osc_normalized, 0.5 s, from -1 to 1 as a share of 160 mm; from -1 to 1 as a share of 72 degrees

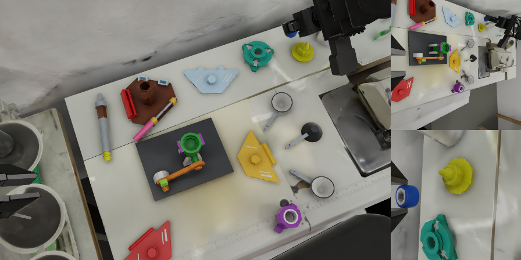R 542 -379 93, 51 2 -86, -3 100 0, 31. L 318 223 334, -6 -71 -70, -100 8 0, 21. Camera 148 47 799, 32 -14 -94, -39 -92 0

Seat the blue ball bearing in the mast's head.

[-0.304, 0.550, 0.372, -0.002, -0.002, 0.217, 1.00, 0.000, 0.000, 0.000, 0.000, 0.000, 0.000, 0.59]
